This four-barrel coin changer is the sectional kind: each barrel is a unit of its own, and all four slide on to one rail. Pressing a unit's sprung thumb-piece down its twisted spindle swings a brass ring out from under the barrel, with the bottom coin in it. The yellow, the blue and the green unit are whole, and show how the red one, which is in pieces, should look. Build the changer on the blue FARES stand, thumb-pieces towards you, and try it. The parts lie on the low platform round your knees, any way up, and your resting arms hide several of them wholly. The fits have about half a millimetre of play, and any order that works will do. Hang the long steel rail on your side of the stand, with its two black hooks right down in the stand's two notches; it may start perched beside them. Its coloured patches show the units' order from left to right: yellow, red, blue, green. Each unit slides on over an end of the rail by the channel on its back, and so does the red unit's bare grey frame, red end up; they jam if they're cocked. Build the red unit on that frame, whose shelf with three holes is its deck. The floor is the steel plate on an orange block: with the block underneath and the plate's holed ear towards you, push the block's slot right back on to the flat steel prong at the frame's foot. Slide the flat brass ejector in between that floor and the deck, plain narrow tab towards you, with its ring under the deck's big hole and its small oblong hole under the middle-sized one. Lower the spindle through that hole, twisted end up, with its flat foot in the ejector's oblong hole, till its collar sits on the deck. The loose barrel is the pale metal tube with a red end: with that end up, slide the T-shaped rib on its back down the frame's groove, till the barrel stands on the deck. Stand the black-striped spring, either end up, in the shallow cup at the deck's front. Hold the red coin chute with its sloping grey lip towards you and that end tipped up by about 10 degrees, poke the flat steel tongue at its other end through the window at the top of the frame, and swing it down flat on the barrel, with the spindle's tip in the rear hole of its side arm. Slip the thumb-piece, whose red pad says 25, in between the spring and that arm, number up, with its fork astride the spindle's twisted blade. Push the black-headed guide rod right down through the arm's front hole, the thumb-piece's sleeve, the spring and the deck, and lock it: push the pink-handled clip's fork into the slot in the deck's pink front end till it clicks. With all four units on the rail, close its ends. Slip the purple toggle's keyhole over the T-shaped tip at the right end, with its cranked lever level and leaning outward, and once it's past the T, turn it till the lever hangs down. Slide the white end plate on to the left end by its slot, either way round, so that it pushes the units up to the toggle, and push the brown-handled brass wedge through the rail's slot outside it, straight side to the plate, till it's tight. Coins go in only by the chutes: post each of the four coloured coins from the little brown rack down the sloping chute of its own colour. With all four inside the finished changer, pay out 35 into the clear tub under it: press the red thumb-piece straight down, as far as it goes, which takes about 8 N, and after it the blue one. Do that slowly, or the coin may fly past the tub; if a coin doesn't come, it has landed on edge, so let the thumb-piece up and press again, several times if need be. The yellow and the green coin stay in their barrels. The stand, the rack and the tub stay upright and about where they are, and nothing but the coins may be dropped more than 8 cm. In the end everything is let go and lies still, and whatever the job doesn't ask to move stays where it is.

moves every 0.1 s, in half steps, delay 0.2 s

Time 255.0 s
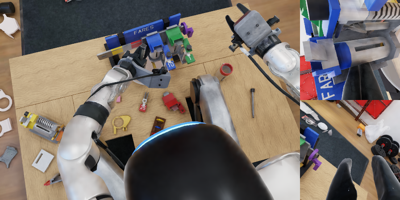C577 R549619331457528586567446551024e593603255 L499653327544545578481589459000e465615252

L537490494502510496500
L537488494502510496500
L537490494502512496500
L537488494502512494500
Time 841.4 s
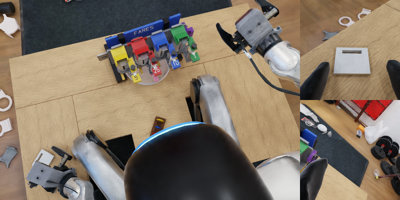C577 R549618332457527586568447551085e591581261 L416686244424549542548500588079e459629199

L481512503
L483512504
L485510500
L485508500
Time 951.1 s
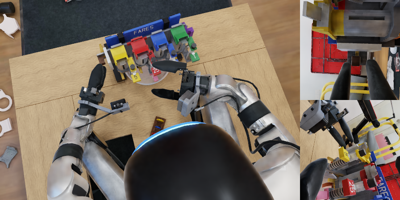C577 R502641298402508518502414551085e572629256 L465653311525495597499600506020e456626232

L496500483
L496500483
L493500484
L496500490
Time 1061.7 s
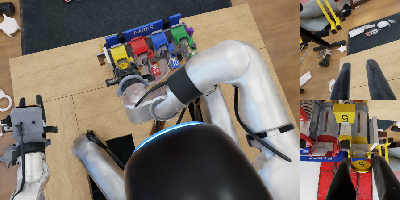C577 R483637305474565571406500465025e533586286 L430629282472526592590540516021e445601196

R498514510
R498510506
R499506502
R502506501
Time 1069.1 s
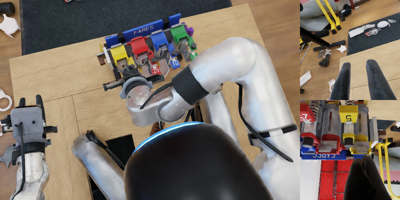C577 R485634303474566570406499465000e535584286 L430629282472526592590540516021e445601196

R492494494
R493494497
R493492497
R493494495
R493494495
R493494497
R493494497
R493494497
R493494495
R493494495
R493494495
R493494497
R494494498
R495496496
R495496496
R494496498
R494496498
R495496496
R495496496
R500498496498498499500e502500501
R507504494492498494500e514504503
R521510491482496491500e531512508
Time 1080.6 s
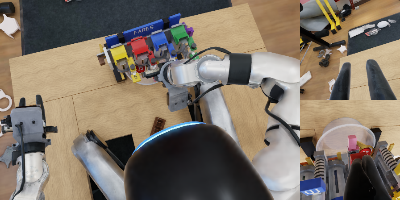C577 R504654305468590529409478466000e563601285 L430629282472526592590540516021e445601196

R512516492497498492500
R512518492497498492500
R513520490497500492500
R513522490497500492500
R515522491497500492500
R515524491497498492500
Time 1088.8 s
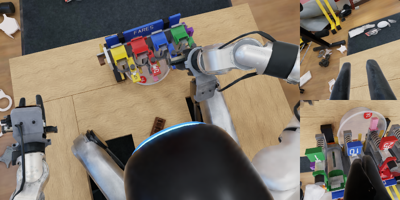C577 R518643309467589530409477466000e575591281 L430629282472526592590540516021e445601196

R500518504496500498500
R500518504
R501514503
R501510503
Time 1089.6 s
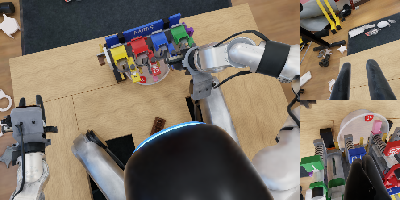C577 R518647310467590529409477467000e573593282 L430629282472526592590540516021e445601196

R501508498
R503508499
R503506499
R503508497499498497500
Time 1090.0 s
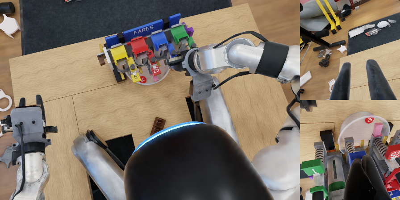C577 R518648310467590528409477467000e573593282 L430629282472526592590540516021e445601196

R503508497
R503508497
R503508497
R504510495
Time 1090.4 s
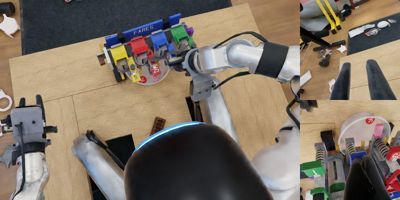C577 R518648310467590528409477467000e573594282 L430629282472526592590540516021e445601196

R504510495
R504512495497500497500
R504512495
R504512495
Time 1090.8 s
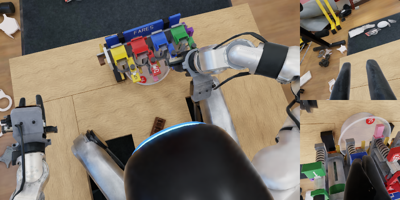C577 R518649310467590528409477467000e573594282 L430629282472526592590540516021e445601196

R504512495
R504514495
R505514493
R505514493
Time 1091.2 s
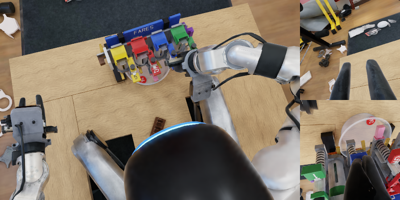C577 R518649310468590528408477467000e573594282 L430629282472526592590540516021e445601196

R507512494498498495500
R507514494498498495500
R507514492498498495500
R505512493
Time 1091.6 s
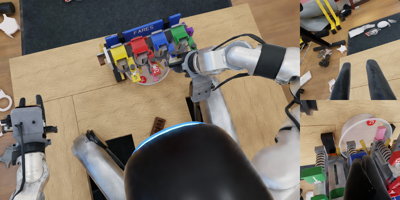C577 R518650310468591527408477467000e573595282 L430629282472526592590540516021e445601196

R505514493
R507516492
R507516492
R507516492495498496500
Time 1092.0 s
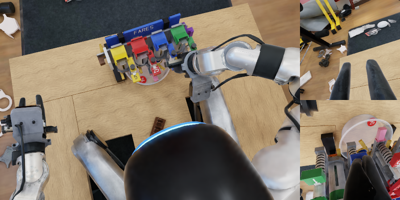C577 R518651310468591528408477467000e573595282 L430629282472526592590540516021e445601196

R507516492496498494500
R508516490495498496500
R507514492
R508516490498498495500
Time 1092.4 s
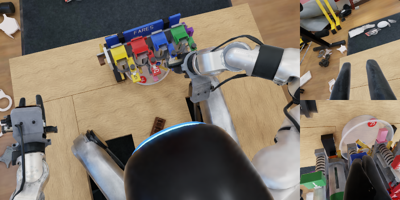C577 R518652310468591527408477468000e572595282 L430629282472526592590540516021e445601196

R508518490498498495500
R508518490496498494500
R511520489496498494500
R510522487494498493500
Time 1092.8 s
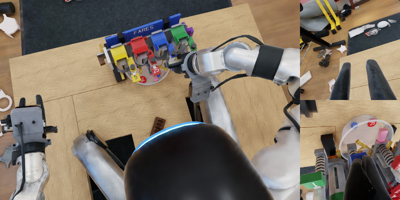C577 R518652310467590528408477467000e572595282 L430629282472526592590540516021e445601196

R510524487496498494500
R510526487496498494500
R500500500500500500500
R500500500
R502504496
R503504499
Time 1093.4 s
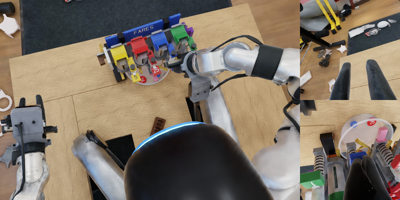C577 R517652310467590528409477466000e572595282 L430629282472526592590540516021e445601196

R503494499
R503484499501500498500
R503476497
R503474497
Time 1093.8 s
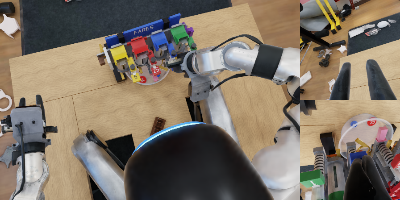C577 R518650311468590529408478467000e573594282 L430629282472526592590540516021e445601196

R504466495501496498500
R505458493
R498444484497500507540
R489434474493502517540
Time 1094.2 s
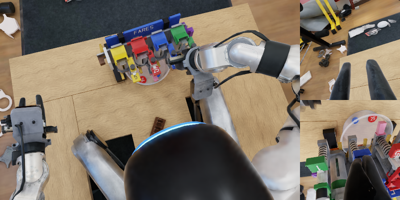C577 R519644310469590529408479467005e574591281 L430629282472526592590540516021e445601196

R470446473487506527540
R452462474483510536530
R446472480480512539517
R449474483479514541506
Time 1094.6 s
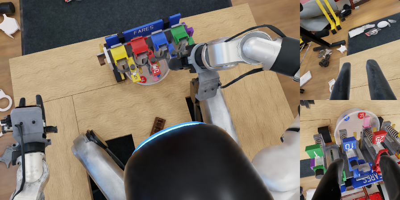C577 R516636307458587525410465472054e576588280 L430629282472526592590540516021e445601196

R453470487481516540500
R458468492481516540500
R461464495481516540500
R464462498480518539500
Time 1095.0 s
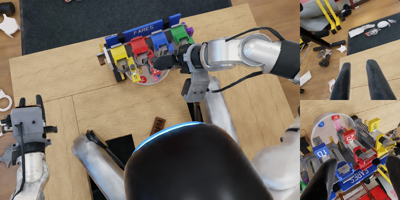C577 R508632304441578520419443486060e577590279 L430629282472526592590540516021e445601196

R470462501480520537500
R474462505480520537500
R479462509480522537500
R484460513481522536500
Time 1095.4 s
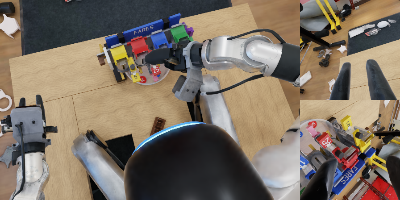C577 R502626305426564519436424505060e578591278 L430629282472526592590540516021e445601196

R491460516481524536500
R496460520482524534500
R502462522482526534500
R505462526482526534500
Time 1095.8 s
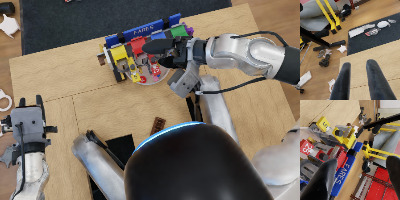C577 R501621307418552523452415521060e580592277 L430629282472526592590540516021e445601196

R512466529483528532500
R516468530483528532500
R521470532483530530500
R526472532483530530500
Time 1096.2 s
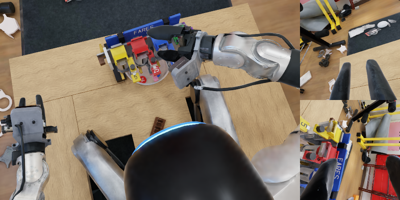C577 R503617313415540533474411538060e582592275 L430629282472526592590540516021e445601196

R532474533482530529500
R536478534482530529500
R541480536482532527500
R545482538483534525500
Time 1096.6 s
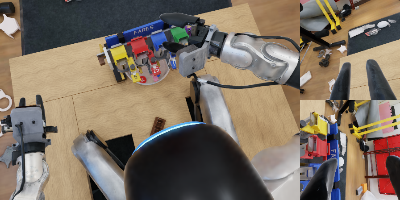C577 R509614318416530545497414552060e584591272 L430629282472526592590540516021e445601196

R552486536484534524500
R557492534484536524500
R563494532484536524500
R563494530484536524500
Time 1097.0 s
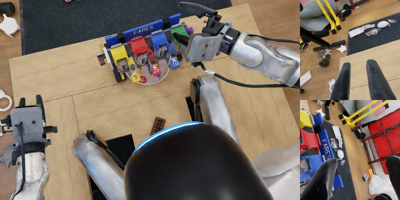C577 R518613324424526560520422559060e587589269 L430629282472526592590540516021e445601196

R568498530485536522500
R571500527485536522500
R569504522485534520500
R562502517489530517500
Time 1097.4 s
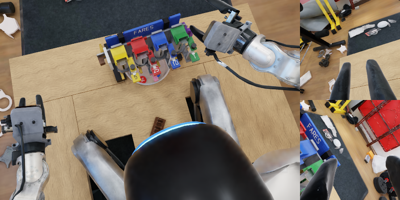C577 R533616329438525574545434560060e589584266 L430629282472526592590540516021e445601196

R551500512490526513500
R542500508494520510500
R534502507494516508500
R528502505495514507500
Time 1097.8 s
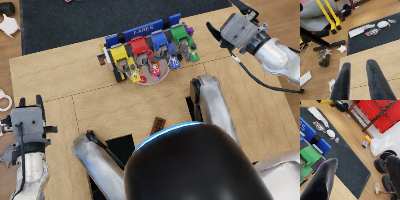C577 R541617331448526581558441557060e589580264 L430629282472526592590540516021e445601196

R526504504497512503500
R523506501497510503500
R522506500497508503500
R521506502497508501500
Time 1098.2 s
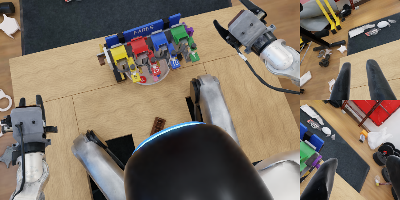C577 R545617331452527584563444554060e589578264 L430629282472526592590540516021e445601196

R523506503496508500500
R519506501496508500500
R514506502
R508504501
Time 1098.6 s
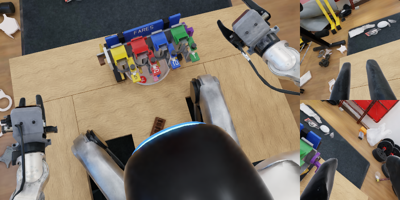C577 R548618332455528585566446552060e588577263 L430629282472526592590540516021e445601196

R506504500
R506504500
R504504500
R504504500
R504504500
R504504500
R504504500
R504504500
R504502500
hold
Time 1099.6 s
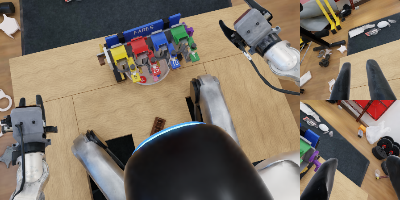C577 R548618332456528585567447552060e588577263 L430629282472526592590540516021e445601196

hold
hold
hold
hold
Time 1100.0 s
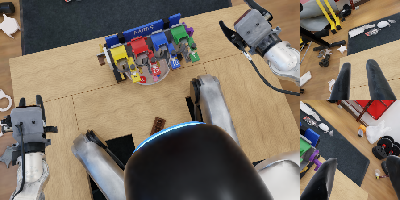C577 R548618332456528585566447552060e588577263 L430629282472526592590540516021e445601196

hold
hold
hold
hold
